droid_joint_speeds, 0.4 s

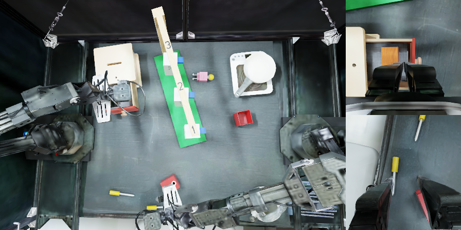R joints 25 29 -6 -16 29 27, -237 87 86, -15 60 -79, 98 19 -3, 37. L joints 33 -25 44 -6 53 26, 132 240 134, 8 -28 -96, -99 -15 -3, 0. Camera 3 2 851, 11 5 -99, 1 -100 -5

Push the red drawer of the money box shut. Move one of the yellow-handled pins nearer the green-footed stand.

[0.05, 0.36, -0.73, 0.11, 0.67, 0.00, 0.44, -0.70, -0.04, 0.05, 0.49, 0.10, -0.91, 1.00]
